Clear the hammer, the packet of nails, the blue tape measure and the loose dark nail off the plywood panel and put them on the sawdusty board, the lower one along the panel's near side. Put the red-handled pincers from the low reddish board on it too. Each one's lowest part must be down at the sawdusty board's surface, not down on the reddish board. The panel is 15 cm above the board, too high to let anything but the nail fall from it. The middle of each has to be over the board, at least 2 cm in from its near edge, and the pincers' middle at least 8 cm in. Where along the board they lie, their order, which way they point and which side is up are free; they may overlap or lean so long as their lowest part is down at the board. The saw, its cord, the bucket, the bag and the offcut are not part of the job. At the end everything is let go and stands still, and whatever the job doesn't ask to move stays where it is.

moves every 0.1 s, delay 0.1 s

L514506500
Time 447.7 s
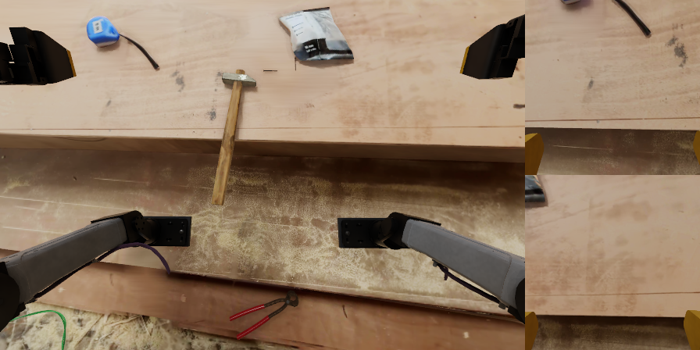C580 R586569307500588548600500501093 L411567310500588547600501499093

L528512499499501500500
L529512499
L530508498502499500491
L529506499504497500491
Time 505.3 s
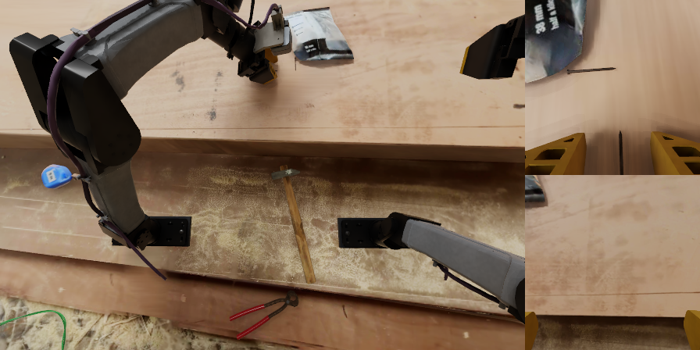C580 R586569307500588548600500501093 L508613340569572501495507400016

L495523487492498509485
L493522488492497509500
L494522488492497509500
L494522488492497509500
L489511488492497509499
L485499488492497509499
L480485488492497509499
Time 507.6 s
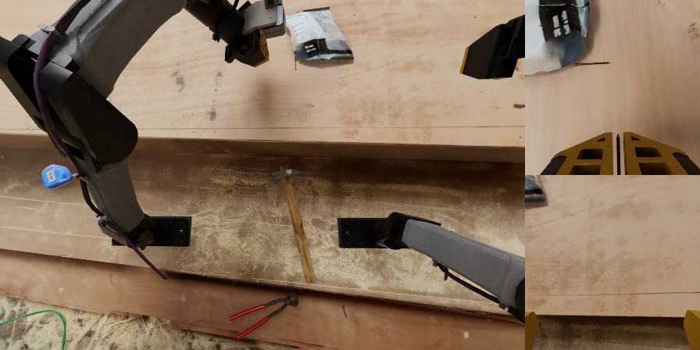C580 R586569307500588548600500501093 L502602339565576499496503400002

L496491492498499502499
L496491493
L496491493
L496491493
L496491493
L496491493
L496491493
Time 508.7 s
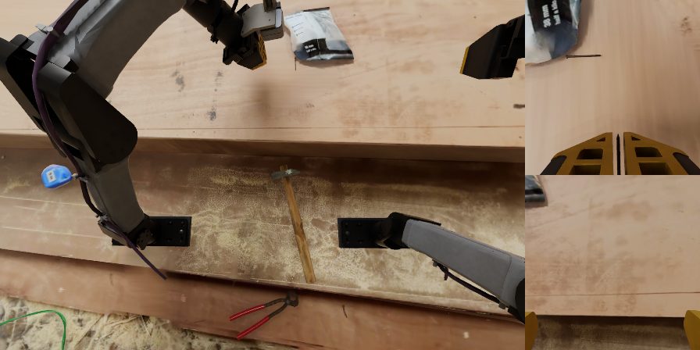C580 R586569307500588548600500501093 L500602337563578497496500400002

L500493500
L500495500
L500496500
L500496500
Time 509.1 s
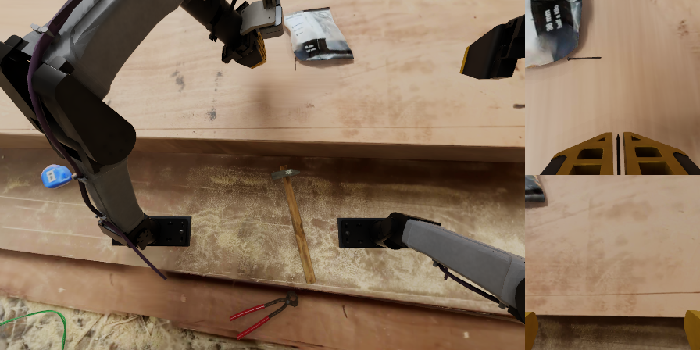C580 R586569307500588548600500501093 L500601337563577498496500400002

L505499486500497500499
L510501472500494500499
L510502471500494499499
L518501472502493498499
L520504476504491497499
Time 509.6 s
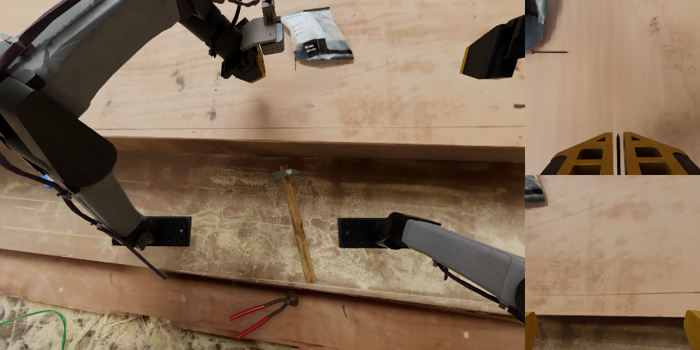C580 R586569307500588548600500501093 L500601327561579497499497400002

L519511471502489498499
L520510469502488498499
L522506471504487497499
L521505473504486496499
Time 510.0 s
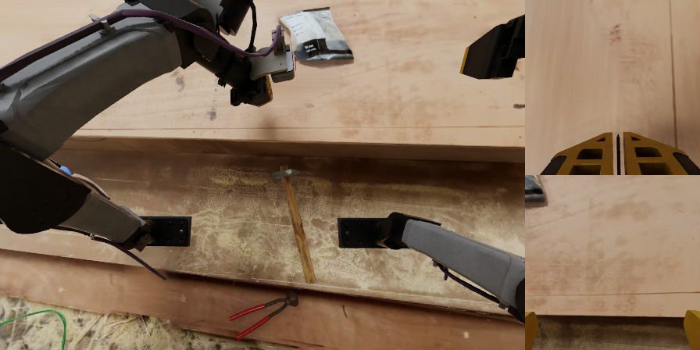C580 R586569307500588548600500501093 L505604314560580501505497400002

L521506472504486496499
L521507472504486496499
L521507472503485497499
L520507472503485496499
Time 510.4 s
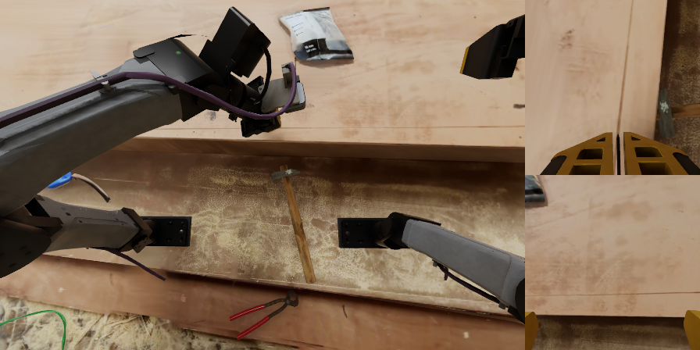C580 R586569307500588548600500501093 L510606299559580508515499401002

L520506473503484496499
L519507472503484496499
L520507473503484496499
L520508472503483496499
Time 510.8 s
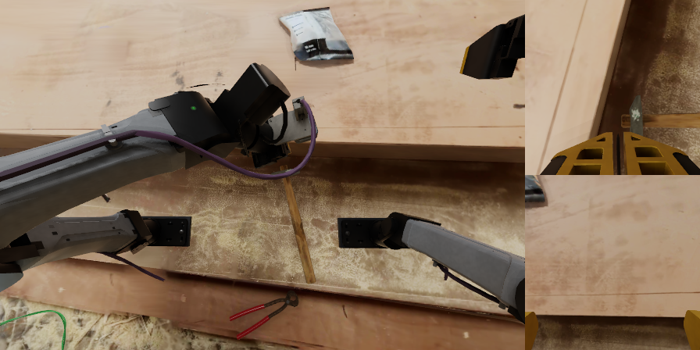C580 R586569307500588548600500501093 L514608287558581513522500403002

L519509473503483496499
L521515477503481495499
L522520481503480495499
L523524486503480495499
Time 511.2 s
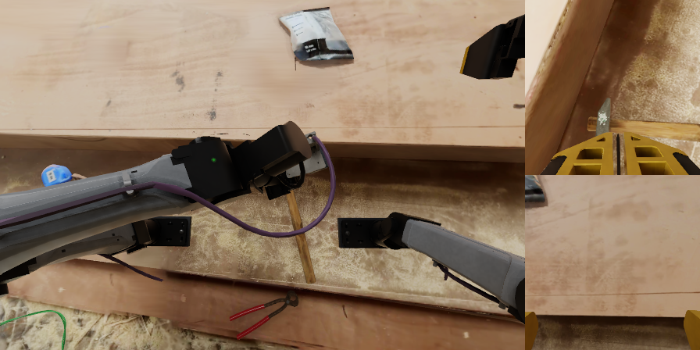C580 R586569307500588548600500501093 L520612273556581520533501406002

L525534496503480495499
L525546505502481497499
L523553510502482498499
L522551513502484497499
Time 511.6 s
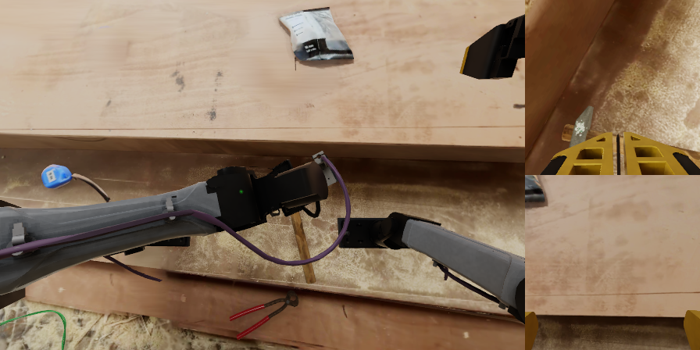C580 R586569307500588548600500501093 L526622270552581528545502411002

L523548514503485495499
L524546515503486495499
L518533512503489495499
L517528511503491495499
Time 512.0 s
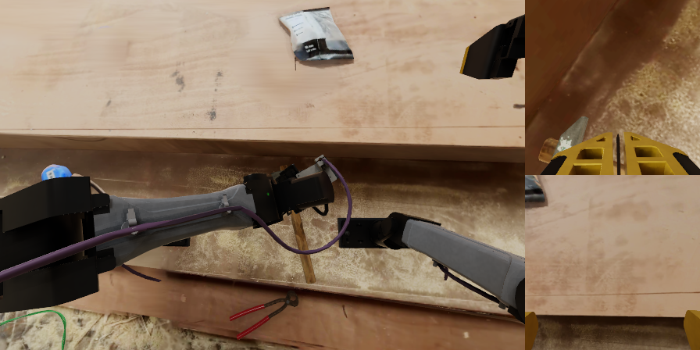C580 R586569307500588548600500501093 L529635273548581533554503416002

L519521511503492493499
L520524510503492493499
L516521508503493495499
L513518507503495495499
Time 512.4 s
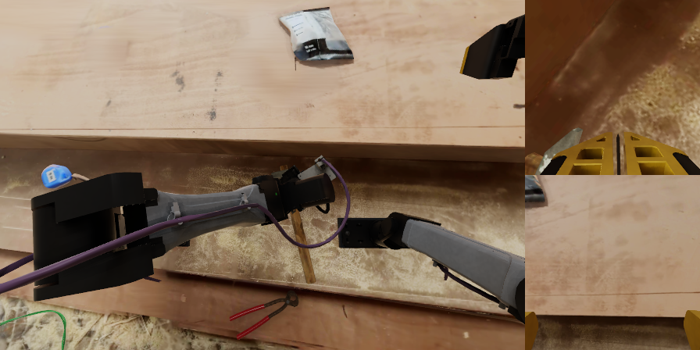C580 R586569307500588548600500501093 L532643275546581536558503419002

L513514505503496494499
L512515505503496494499
L509518504503497496499
L507516504503497497499
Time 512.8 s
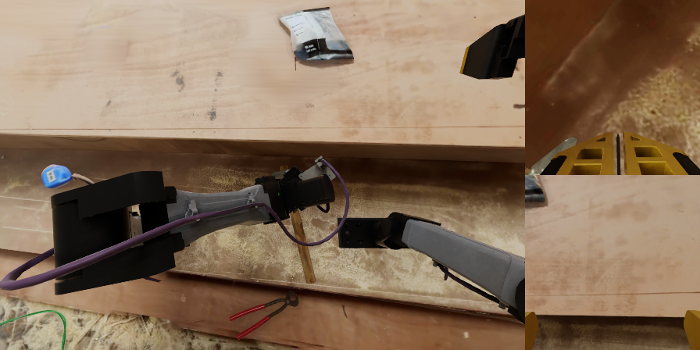C580 R586569307500588548600500501093 L533645275548580537559502419002

L506517503503497497499
L505517503503497497499
L504519502502497498499
L503519502502497498499
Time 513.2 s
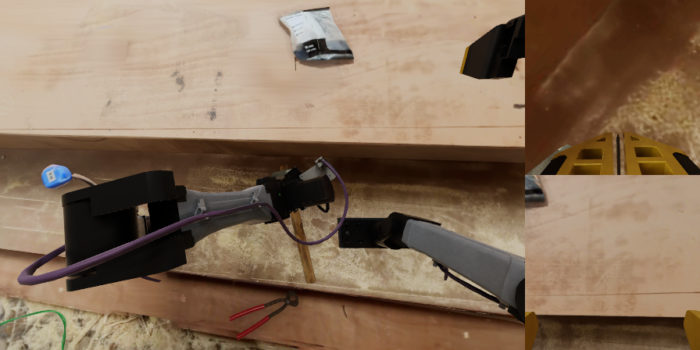C580 R586569307500588548600500501093 L534646275548579537559502420002

L502517502502497498499
L503514502502497498499
L502513502502497498499
L501514502502497499499
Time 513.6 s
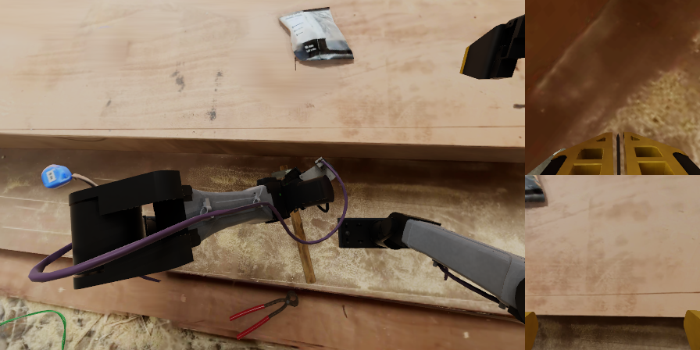C580 R586569307500588548600500501093 L535647275548579538560502420002

L501514502502497499499
L501514502502497499499
L501514501502497499499
L501514501502497499499
L501511501
L502507502502498498499
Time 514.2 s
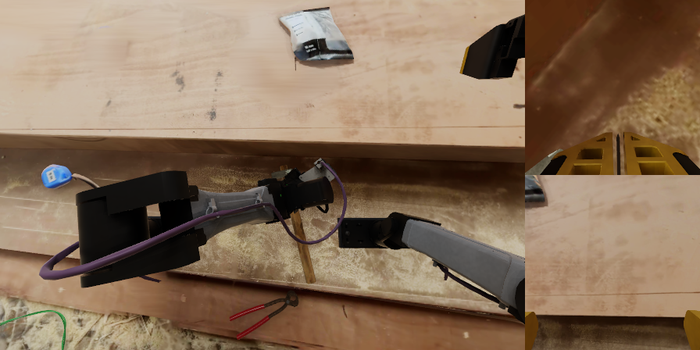C580 R586569307500588548600500501093 L534649275548579538560502420002

L502506502502498498499
L502506502502499498499
L501507502
L501507502
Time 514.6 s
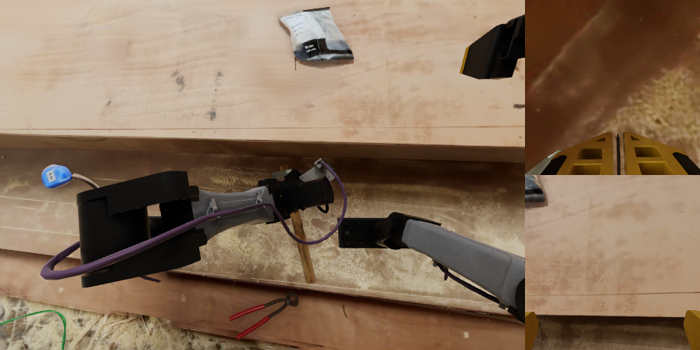C580 R586569307500588548600500501093 L535649276548579539560502420002

L500507501
L500508501
L500508501
L500508501
L500508501
L500508501
L499508501
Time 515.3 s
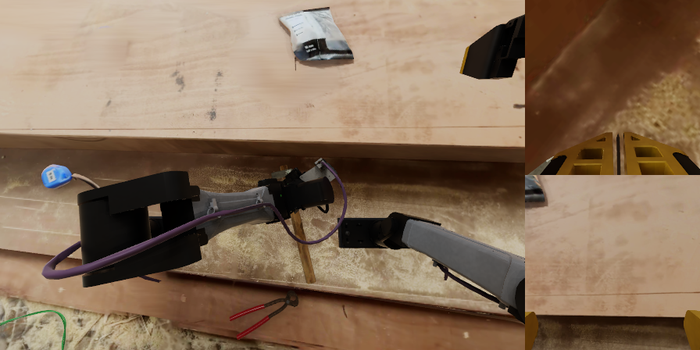C580 R586569307500588548600500501093 L535649276549578539560502420002

L498506500
L497504500
L497502500
L497502500
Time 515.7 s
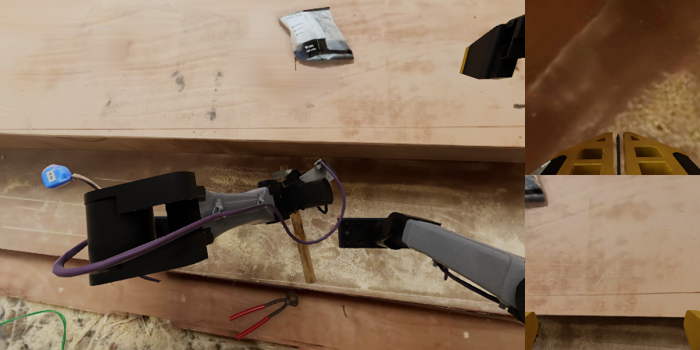C580 R586569307500588548600500501093 L535650276549577540561502421002

L497502500
R492504512501499504500 L497502500499499501521
R484507525501498509500 L497502500499499501521
R485508526501498509500 L497502500499499501515
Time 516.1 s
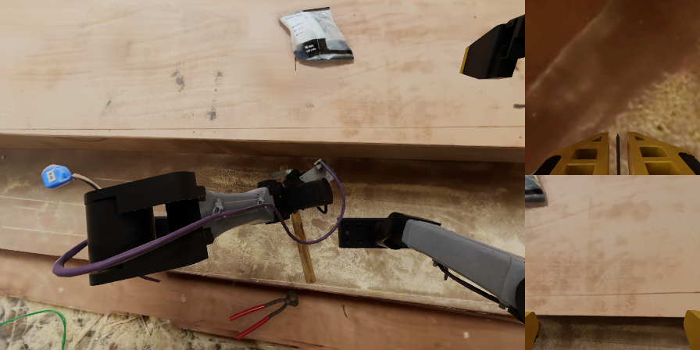C580 R586569308499588547600501501093 L536650276550577540561502421021

R479509535502497512500 L494491498
R475506538505496514500 L490480495
R471505542506496515500 L487471493
R470506545506496516500 L481459493
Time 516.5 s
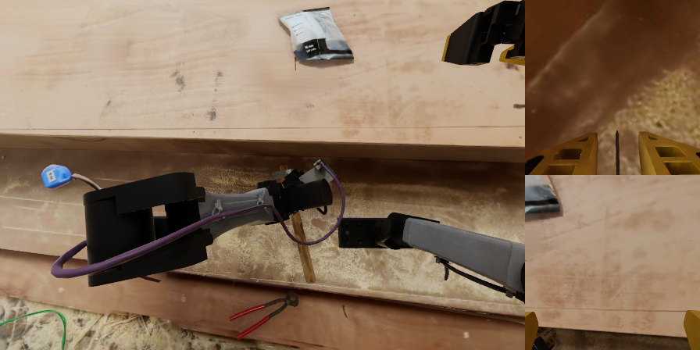C580 R581573316490588546599510503093 L534650275548578540561502421022

R469507547506496517500 L479451495
R469505546506496517500 L475451496
R469503546507496517500 L468457499500500500508
R469501545507496517500 L462463501500500502508
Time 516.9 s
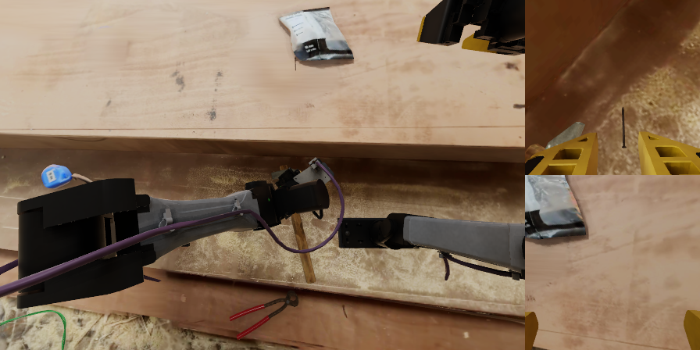C580 R573578328475585547597525507093 L528636273550577540561501421025

R469499545508496517500 L458466502500500502505
R475496536507496514500 L467473504
R474496536507496514500 L467473504500501502506
R473496538507496515500 L465472504499502503506
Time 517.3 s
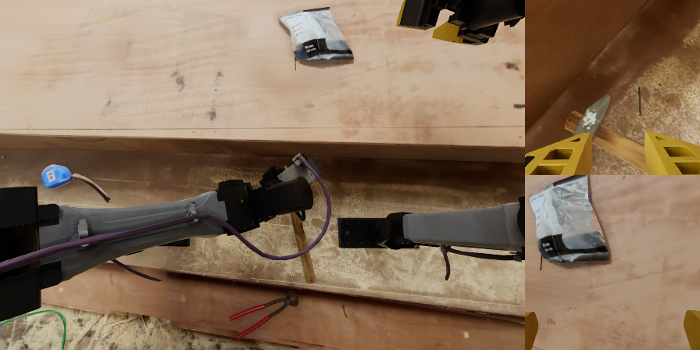C580 R568581337465580548593535509093 L520629274550576541563501422031

R469499542507495516500 L458469502499503503500
R474499535506496513500 L466473501499503502500
R474499535506495514500 L466475499499504502506
R473496537506495514500 L464478498498504503506
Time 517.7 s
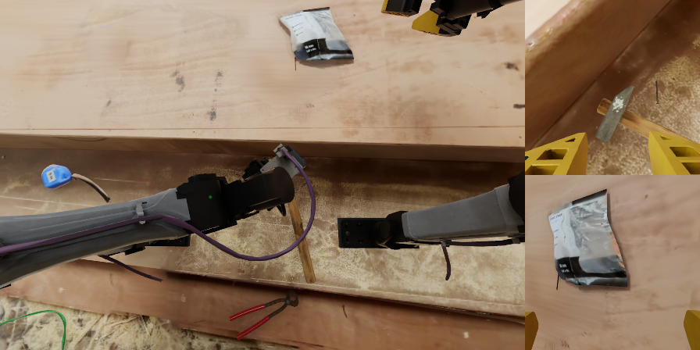C580 R562584347454574549588546512093 L510619276550575544564502423037

R470497542507495516500 L457476499498504504500
R473498534506495513500 L465478498498504503500
R473500533505495514500 L465479498498504503506
R472498535506495515500 L461483498497505504506
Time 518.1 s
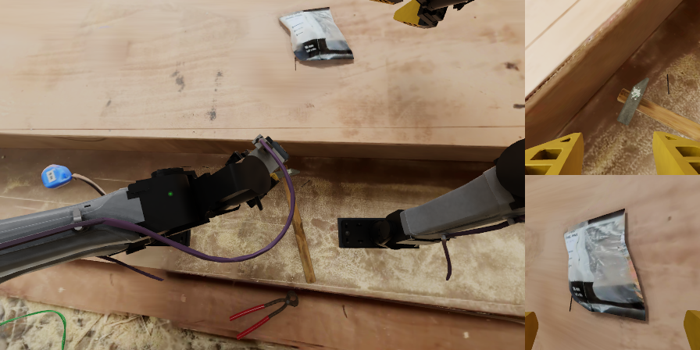C580 R556586356445568549582555515093 L500612278549575544565502424043

R469498541507495516500 L455481500497505504500
R473499532505495514500 L463484498498505503500
R474498530505495513500 L464486497498506503505
R476496529505495513500 L461490497497507503505
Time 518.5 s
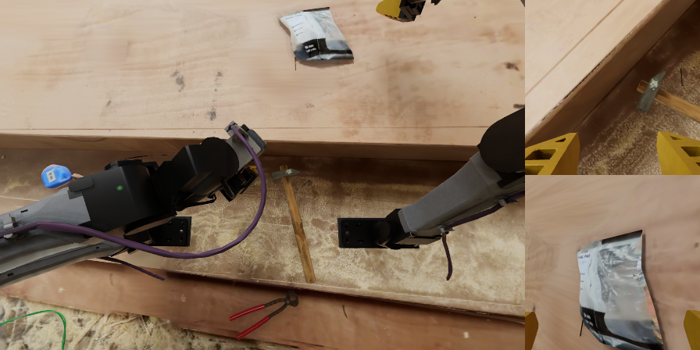C580 R551589365438561550576563518093 L491606281549575545566503425047

R475495532506495513500 L454487500497506503500
R477497525505495511500 L464488496497506502500
R482497516504496508500 L467490495497508502507
R487495508503496506500 L466492497497509502507
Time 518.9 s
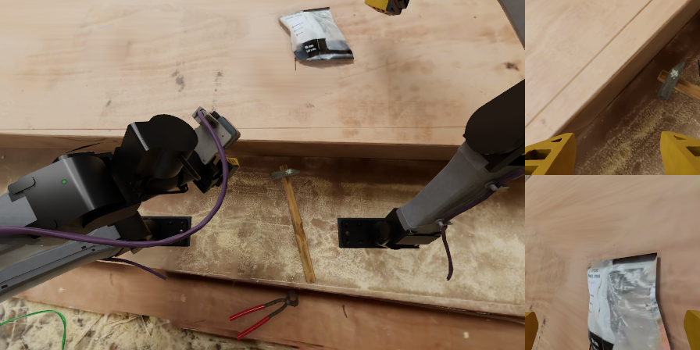C580 R547590372432554550570569520093 L478602284547576545566503425053

R490493506504497505500 L459488502497507501500
R490494506503497504500 L470487497499508499500
R491495506503497503500 L473487496499510498507
R491496504503497503500 L472487499499511498507
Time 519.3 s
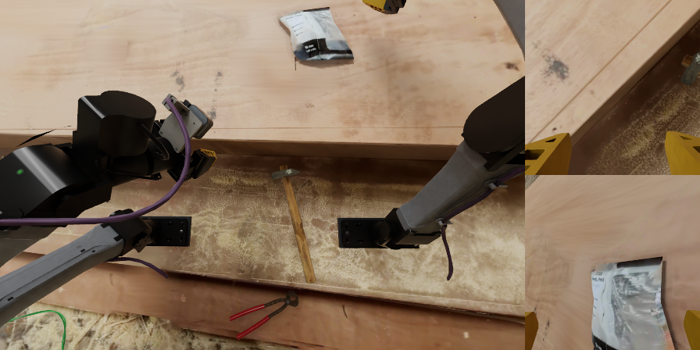C580 R547589373431552550569570521093 L466602289543578544568503427058

R491496504503497503500 L465486504500510497500
R491497504503497503500 L477484500501511497500
R491497504502497503500 L482483499502513496506
R491497504502496503500 L482485502502514496506
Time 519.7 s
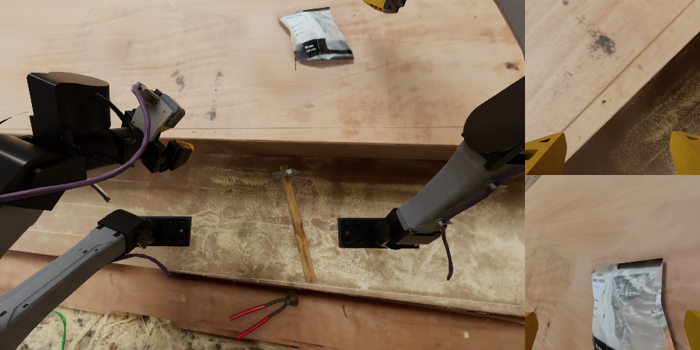C580 R547589373431552551569569521093 L454602293542580543570503428064

R491497503502496503500 L473488508501511496500
R491498503502497503500 L482488504502511496500
R491499503501497503500 L485488503503512495506
R492499503501497503500 L483487505504512495506
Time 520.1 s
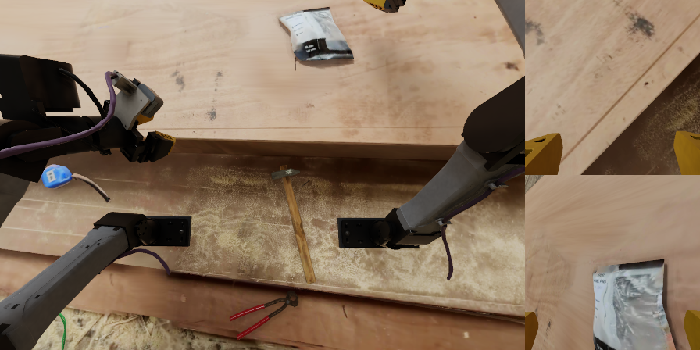C580 R546588373431552551568570522093 L443603298542581541568502427071

R492499503501497503500 L475487511503510494500
R492499503502497503500 L484487508503510495500
R492499503502497502500 L485487507504511494505
R492499503501497502500 L483487508504510494505
